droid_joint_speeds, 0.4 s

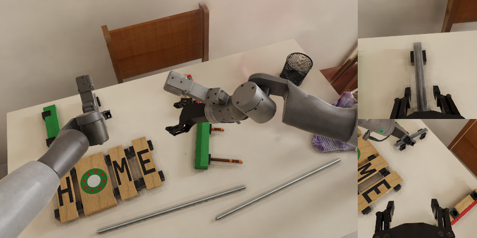R joints 75 58 -86 -107 69 39 3, 502 -100 177, 51 51 -69, 79 -59 15, 66. L joints -76 14 106 -50 -121 15 36, 679 109 34, 67 0 -74, 0 -100 0, 41. Camera 121 20 811, 50 -18 -85, -33 -94 0

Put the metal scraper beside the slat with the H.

[0.00, 0.00, 0.00, 0.00, 0.00, 0.00, 0.00, 0.09, 0.02, -0.03, 0.00, 0.06, 0.00, 0.01, -0.03, 0.44]
